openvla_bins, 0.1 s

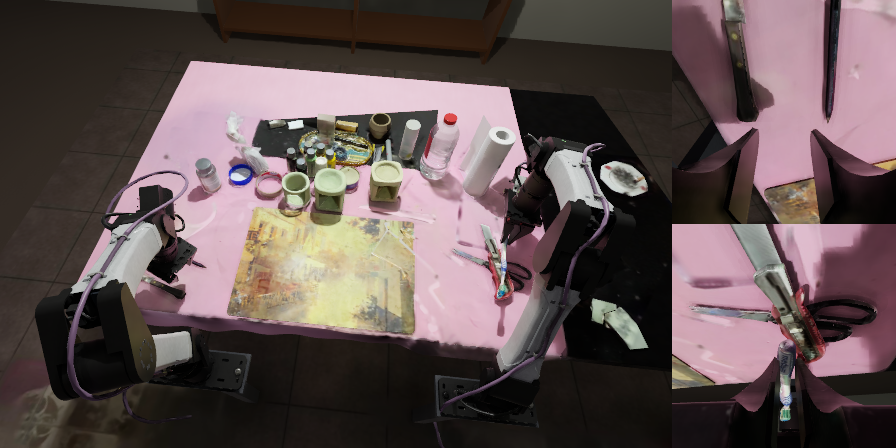R 425 34 876, -7 60 80, 95 29 -14, 12. L -372 108 834, -36 35 87, 44 -75 49, 43. Camera 845, 2 -52 -85

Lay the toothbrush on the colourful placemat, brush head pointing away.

122 131 126 129 120 116 0 119 130 127 128 127 126 123
